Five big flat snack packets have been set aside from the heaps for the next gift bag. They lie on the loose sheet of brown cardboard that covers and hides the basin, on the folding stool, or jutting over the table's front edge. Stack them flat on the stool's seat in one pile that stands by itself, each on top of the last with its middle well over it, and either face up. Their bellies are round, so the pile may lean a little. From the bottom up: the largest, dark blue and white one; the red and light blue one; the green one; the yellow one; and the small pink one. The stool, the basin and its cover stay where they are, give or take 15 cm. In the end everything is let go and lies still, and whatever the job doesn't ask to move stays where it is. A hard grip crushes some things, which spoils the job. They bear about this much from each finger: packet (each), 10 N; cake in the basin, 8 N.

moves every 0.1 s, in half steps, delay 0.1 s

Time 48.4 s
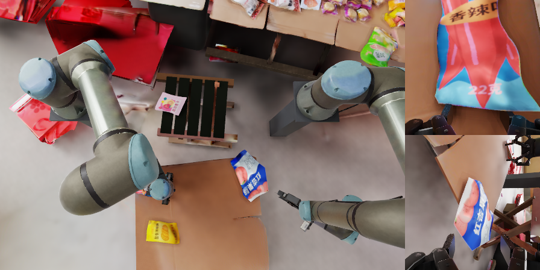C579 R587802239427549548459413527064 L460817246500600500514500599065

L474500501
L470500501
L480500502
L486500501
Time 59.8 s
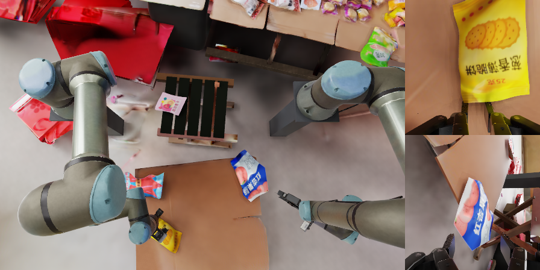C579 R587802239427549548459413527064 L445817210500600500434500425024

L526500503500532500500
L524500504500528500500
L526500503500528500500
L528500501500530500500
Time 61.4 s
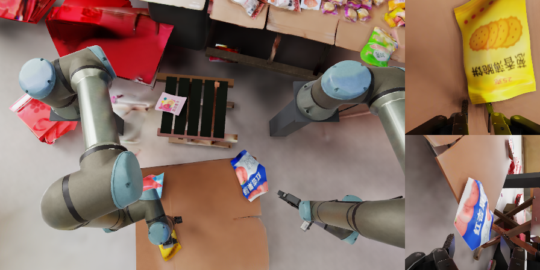C579 R587802239427549548459413527064 L461817209500600500402500481024

L512500497500512500500
L510500497500510500500
L508500497500508500500
L506500497500508500500
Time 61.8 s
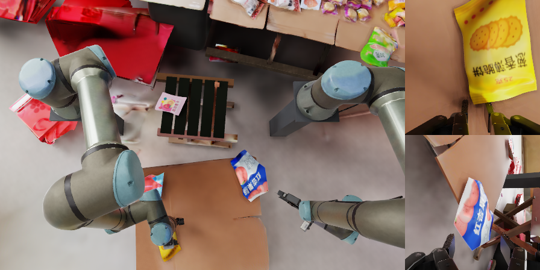C579 R587802239427549548459413527064 L463816208500600500401500488024

L506500497500508500500
L506500497500508500500
L506500497500508500500
L506500497500506500500
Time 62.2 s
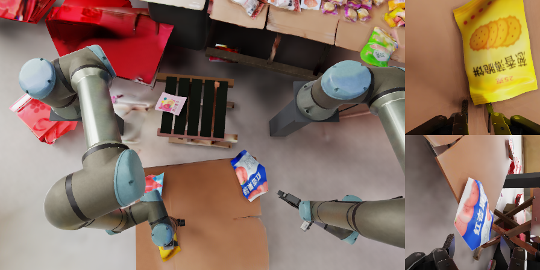C579 R587802239427549548459413527064 L464816208500600500400500493024

L506500497500506500500
L506500497500506500500
L506500497500506500500
L506500497500506500500
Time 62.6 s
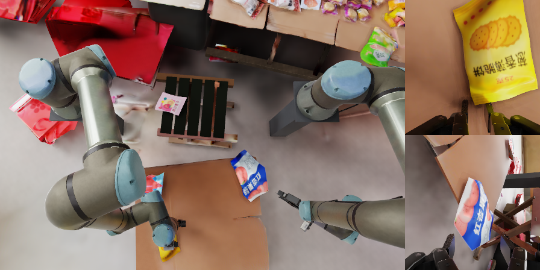C579 R587802239427549548459413527064 L465816207500600500400500497024

L506500497500506500500
L504500498500506500500
L504500498500506500500
L504500498500506500500
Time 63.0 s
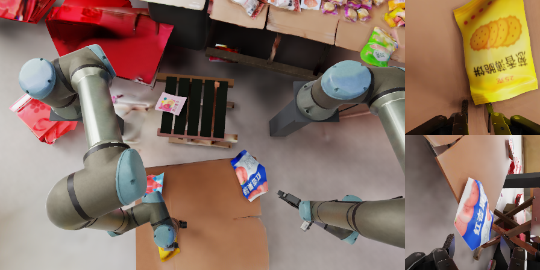C579 R587802239427549548459413527064 L466816207500600500400500500024

L506500497
hold
hold
hold
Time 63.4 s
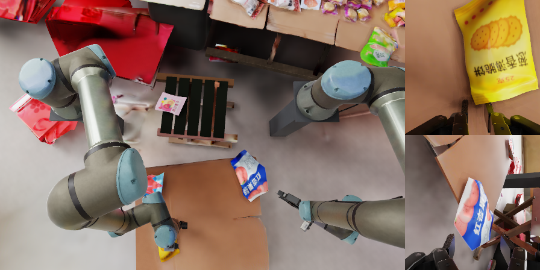C579 R587802239427549548459413527064 L466816206500600500400500502024

hold
L499500508
L499500514
L487500511500494500500
L478498502500488500500
L467498495500482500500
L467496493500482498500
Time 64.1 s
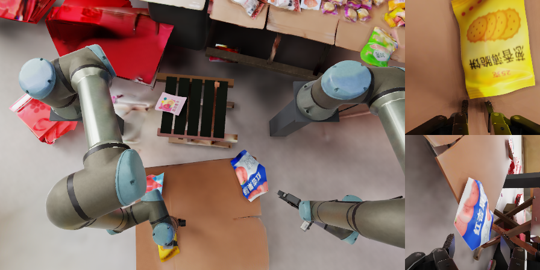C579 R587802239427549548459413527064 L463817208499600501400499496024

L471496493500484498500
L485494487500492498500
L498496482
L512496477498516500500
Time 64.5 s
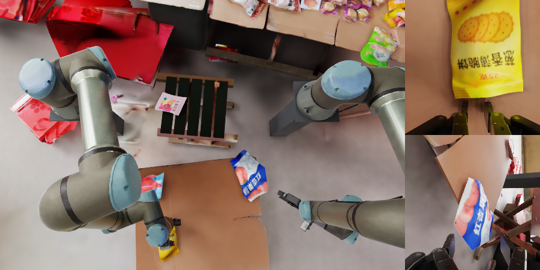C579 R587802239427549548459413527064 L459817207500600501401500489024

L520496478498530500500
L524498480500540500500
L524500480500540500500
L522500478500542500500
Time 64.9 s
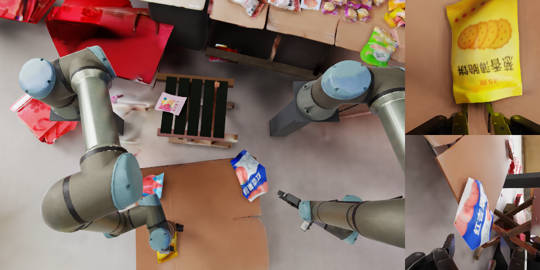C579 R587802239427549548459413527064 L463817203500600500401500510024

L522500478500542500500
L518500476500540500500
L518500474500540500500
L516500474500540500500
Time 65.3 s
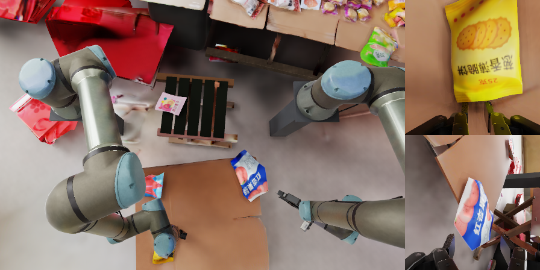C579 R587802239427549548459413527064 L467817198500600500407500536024

L515500472500542500500
L511500473500542500500
L509500469500542500500
L507500469500540500500
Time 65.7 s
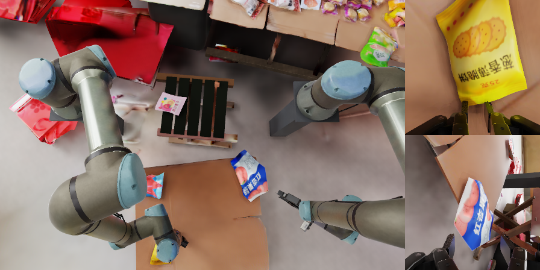C579 R587802239427549548459413527064 L469817193500600500420500559024

L505502467500540500500
L503500468500540500500
L501500466500542500500
L500500500500500500500
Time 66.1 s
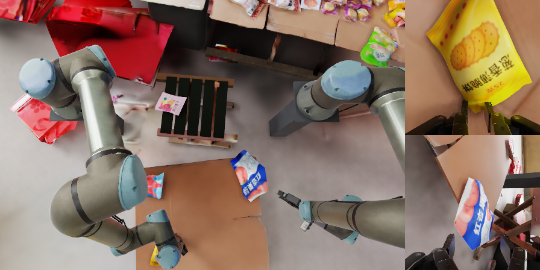C579 R587802239427549548459413527064 L470817191500600501431499573024

L500500500
L495502527502478500500
L498496502
L500496498
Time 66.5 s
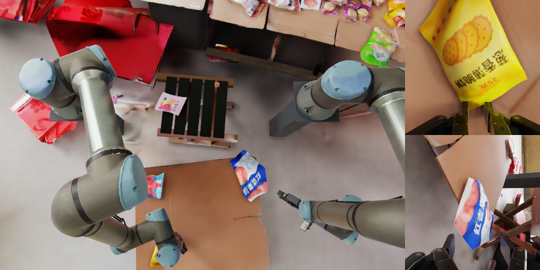C579 R587802239427549548459413527064 L470817191500600501432499573024

L500496496
L500496496
L500490496
L502484498
L502476500
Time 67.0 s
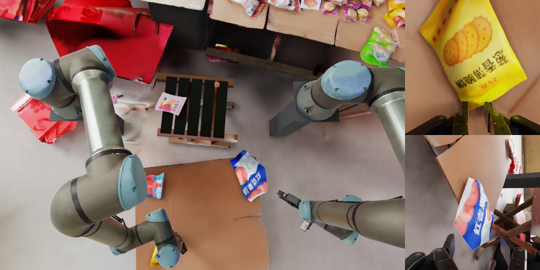C579 R587802239427549548459413527064 L470816190500600501432499573024

L504474502
L509470507
L513472511
L516472515
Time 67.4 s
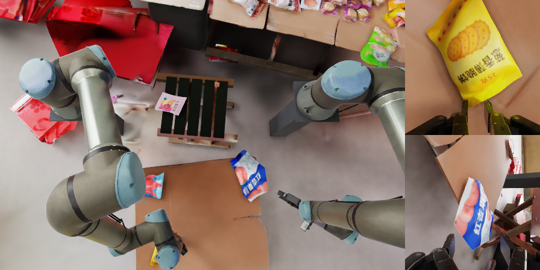C579 R587802239427549548459413527064 L471811191500600501432499573024

L511484509
L504492504
hold
hold
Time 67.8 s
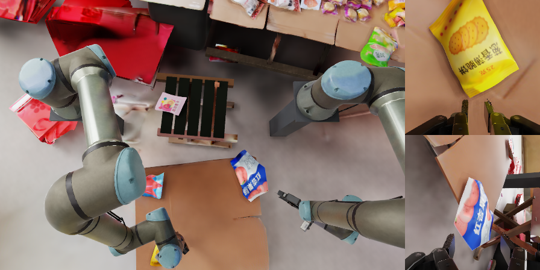C579 R587802239427549548459413527064 L472809192500600501432499573024

L508504497500510500489
L514510495498522500489
L519516492498532500490
L518520494500532502500
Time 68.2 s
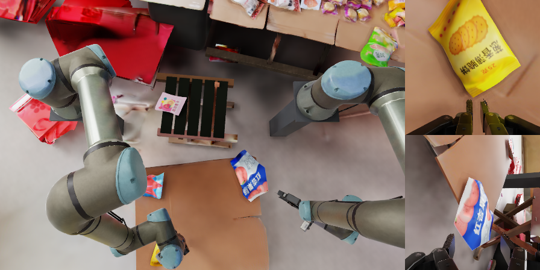C579 R587802239427549548459413527064 L474810191500600500440500580013

L512522495500520500500
L504528500500508500500
L498526502
L498522502
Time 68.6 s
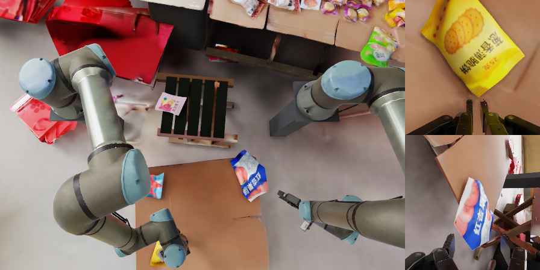C579 R587802239427549548459413527064 L476814191500600500448500585013

L496514498
L494510499
L489506495
L487504493
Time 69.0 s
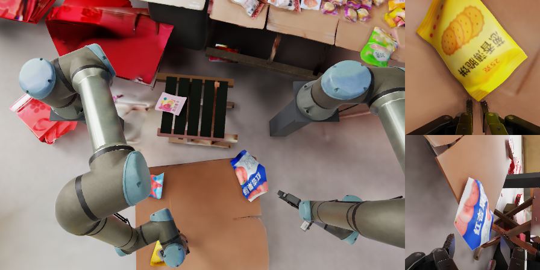C579 R587802239427549548459413527064 L475816190500600500448500585013

L490504485500514500500
L498504476500526500500
L502504476500528500500
L502504476502528502500
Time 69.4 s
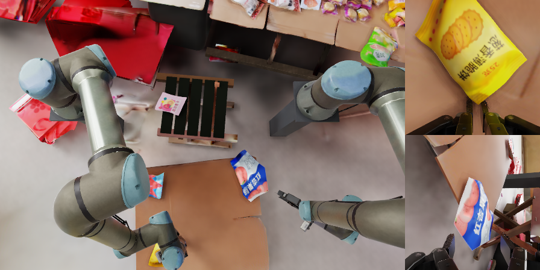C579 R587802239427549548459413527064 L474816186500600500458500591013

L499504474502530502500
L497504474500528500500
L495504474500528500500
L495504474500528500500
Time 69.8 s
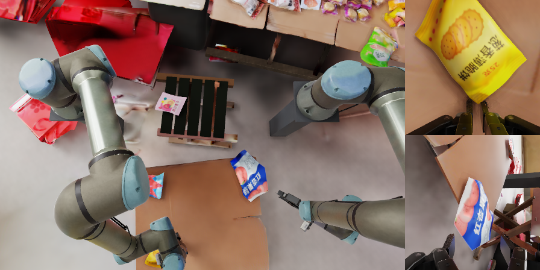C579 R587802239427549548459413527064 L474816182500600500474500597013

L496504476500528500500
L492504481500524500500
L492504481500524500500
L492504479500524502500
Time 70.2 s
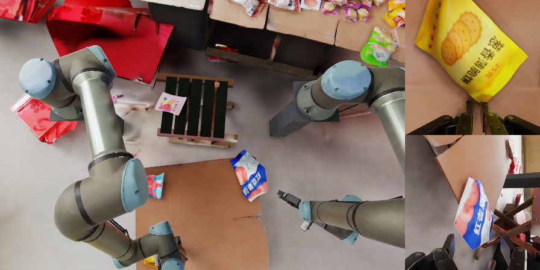C579 R587802239427549548459413527064 L473816177500600500491500600013

L494504482500520500500
L492504485500518500500
L493504489502516500500
L493504489502516500500
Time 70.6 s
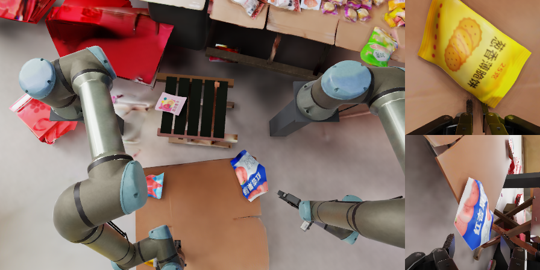C579 R587802239427549548459413527064 L472816174500600500503500600013

L493504491500514500500
L493504491500512500500
L495504492500510502500
L495504494500508502500
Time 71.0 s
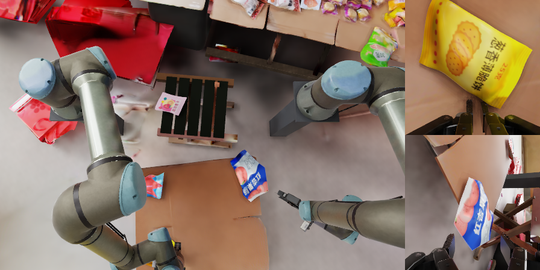C579 R587802239427549548459413527064 L471816172500600500511500599013

L495504494500508500500
L495504494500508500500
L495504494500508500500
L496504496500508500500
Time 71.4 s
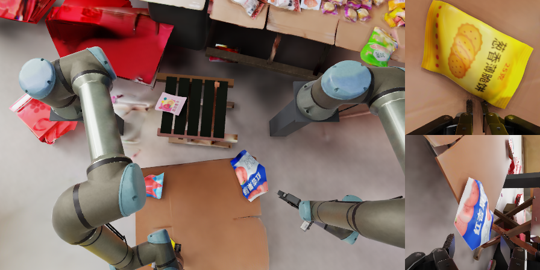C579 R587802239427549548459413527064 L471816171500600500516500599013

L496504496500506500500
L496504496500506500500
L496504496500506500500
L494504497502506500500
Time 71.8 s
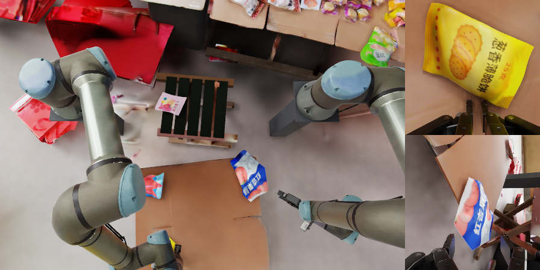C579 R587802239427549548459413527064 L470816170500600500520500598013

L494504497502506500500
L496504496500506500500
L496504496500506500500
L496504496500506500500
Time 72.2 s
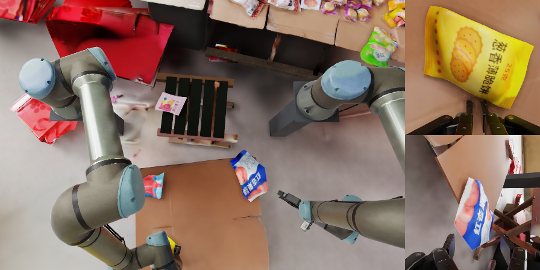C579 R587802239427549548459413527064 L470816169500600500524500597013

L496504498502506502500
L498504498
L498504498
L498504502
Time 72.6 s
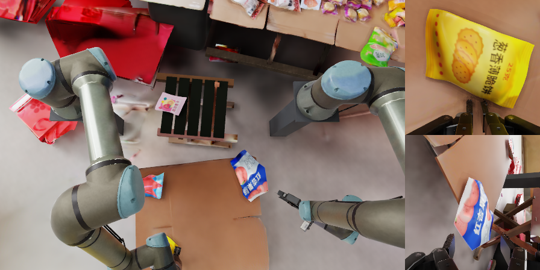C579 R587802239427549548459413527064 L469816168500600501526500596013

hold
L498504502
hold
hold
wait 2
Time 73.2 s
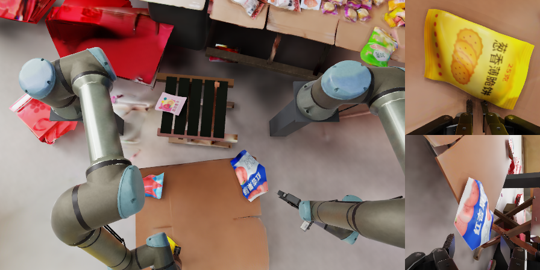C579 R587802239427549548459413527064 L469816169499600501526499597013

L506500495498518498500
L511500491498532498500
L511500491500544498539
L508500497500542500539
L500502504500542500538
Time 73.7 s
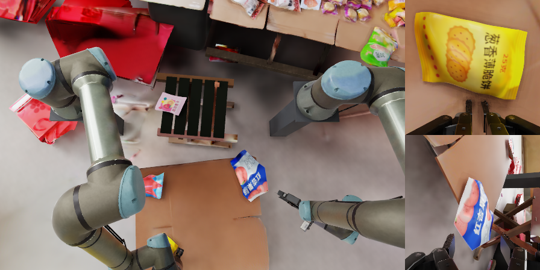C579 R587802239427549548459413527064 L470816167500600500548500588028

L497502508500540500524
L495504509500526500511
L494506505500512500500
L494504501
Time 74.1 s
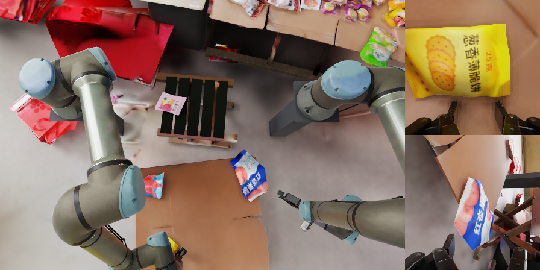C579 R587802239427549548459413527064 L470817168500600500563500578052

L492506505
L491504509
L491504509
L483500512500504500500
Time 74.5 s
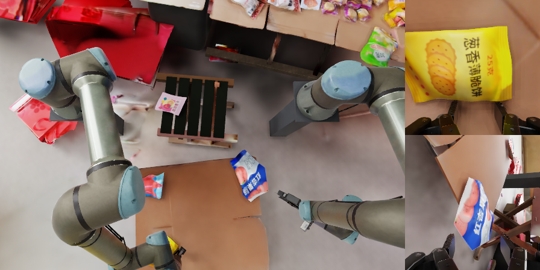C579 R587802239427549548459413527064 L468819170500600500563500578052

L477496510500510500500
L481494508500510500500
L480494506500512500500
L479494508500512498500
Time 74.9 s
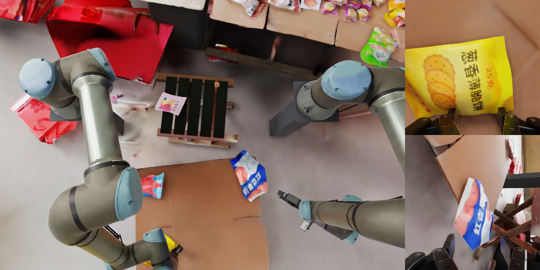C579 R587802239427549548459413527064 L465819172500600500567500574052

L481494508500510498500
L483494508498510500500
L481496510498512500500
L483496508500512500500
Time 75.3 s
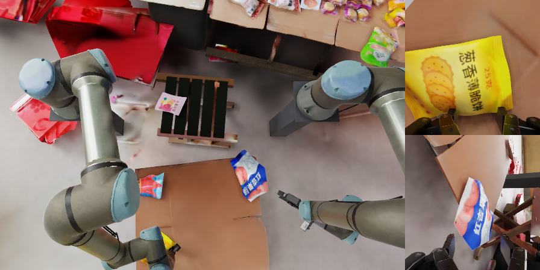C579 R587802239427549548459413527064 L461819174500600500572500569052

L483494508500512500500
L481494512500512500500
L481494510498510500500
L483494510500510498500
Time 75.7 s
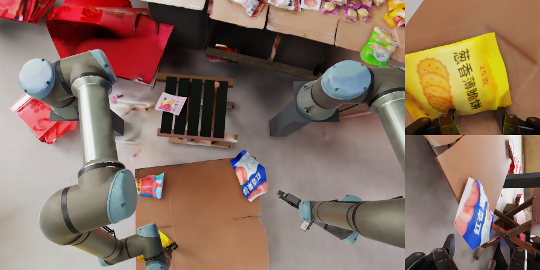C579 R587802239427549548459413527064 L457819176500600500577500564052

L481496512500512500500
L485494512500512500500
L485496510500510500500
L485494512500510498500
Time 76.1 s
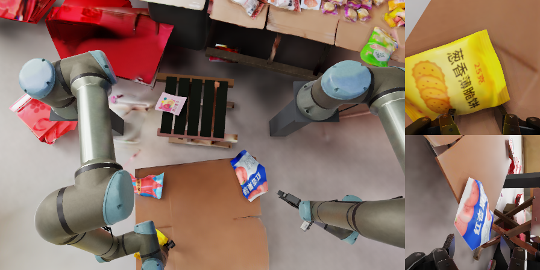C579 R587802239427549548459413527064 L454819178500600500581500559052

L483496512500510498500
L487494511498510500500
L487494509498510500500
L487494509500510500500
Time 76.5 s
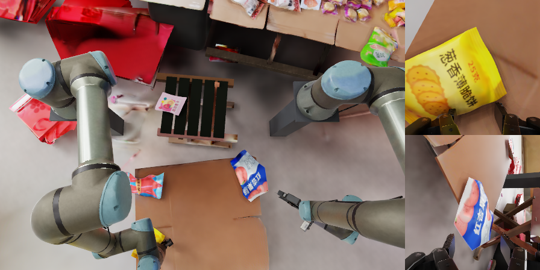C579 R587802239427549548459413527064 L451819181500600500585500553052

L489496507500508500500
L493496507500506500500
L493494509500506500500
L491494507500506500500
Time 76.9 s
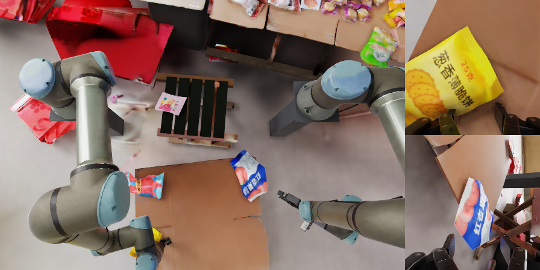C579 R587802239427549548459413527064 L450819183500600500587500550052

L492494505500506500500
L494496505
L494496505498504500500
L494496503
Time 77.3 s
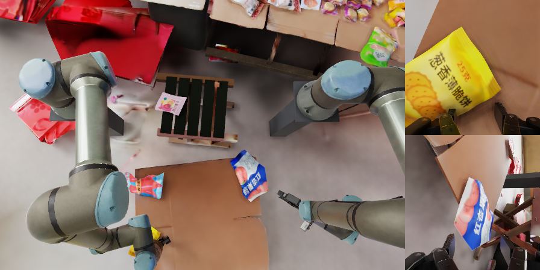C579 R587802239427549548459413527064 L448819184500600500588500547052

L496494500500504498500
L496494502500504498500
L496494504
L496496502500504500500
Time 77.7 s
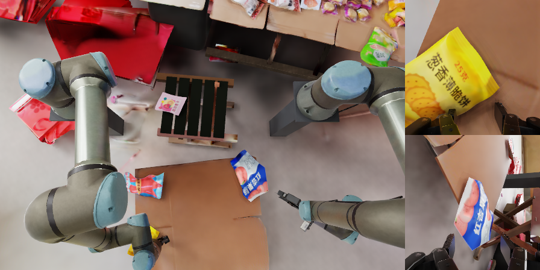C579 R587802239427549548459413527064 L447819185501600500589500545052

L496494500
L498494500
L498494502498502500500
L496496502
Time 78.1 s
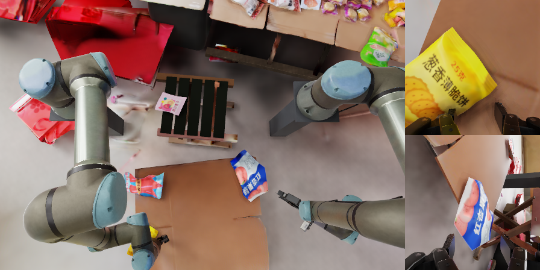C579 R587802239427549548459413527064 L447819186500600500590500544052

L496496502498504500500
L498494500
L496494500500504500500
L496494502
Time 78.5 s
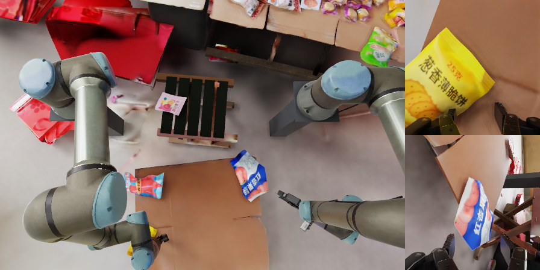C579 R587802239427549548459413527064 L446818187500600500591500542052

L496496500
L500496500
L500496498
L502496498
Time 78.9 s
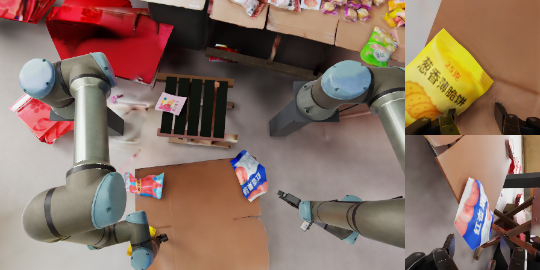C579 R587802239427549548459413527064 L446818187500600500591500542052

L502496498
L502496498
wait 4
L507498493
L515498488
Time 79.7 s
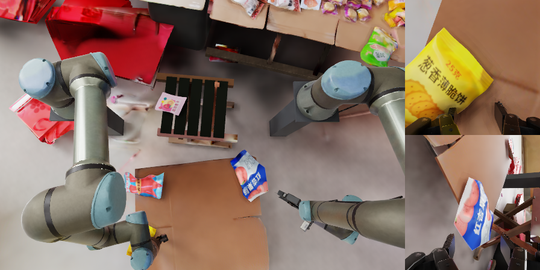C579 R587802239427549548459413527064 L446818187500600500591500542052

L522494482
L524494484
L517496490
L510490495
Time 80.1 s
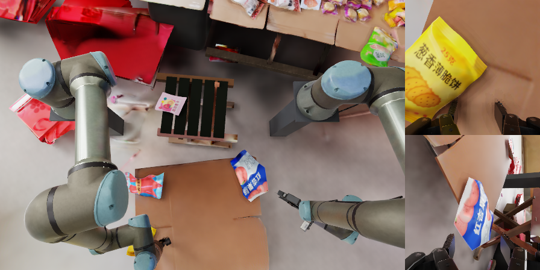C579 R587802239427549548459413527064 L450816183500600499591500542052

L504480498
L506470495
L502468500500512500460
L500470504500522500460
